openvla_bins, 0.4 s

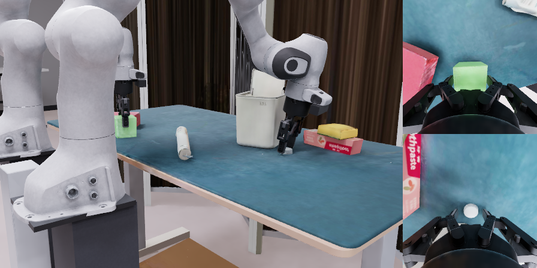R 258 38 1198, -17 93 34, -56 19 -81, 65. L -278 -39 1409, 0 97 23, 34 21 -92, 85. Camera 324, 0 -97 -22

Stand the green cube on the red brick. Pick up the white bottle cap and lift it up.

128 128 128 128 128 128 182 128 128 128 128 128 128 243
